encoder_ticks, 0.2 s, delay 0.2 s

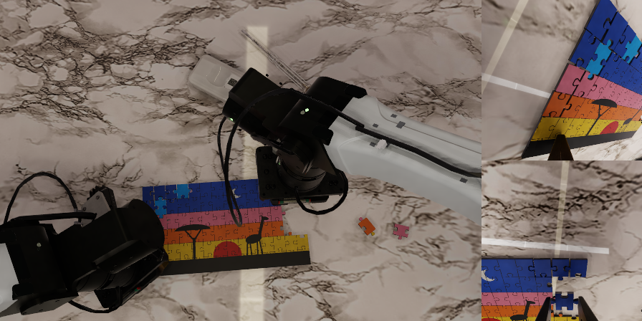R joints 54 120 89 -58 -2 48, 235 -82 34, -1 3 -100, 9 -100 -3, 23. L joints -66 93 41 -10 1 -100, 143 88 17, 20 -43 -88, 52 -71 47, 0. Camera -2 -4 859, 32 -1 -95, 2 -100 2
2660,3417,3059,1391,2029,2589,23,1301,3102,2510,1934,2057,906,0

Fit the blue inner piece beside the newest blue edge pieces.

2666,3424,3045,1416,2034,2612,21,1304,3108,2509,1921,2061,908,0
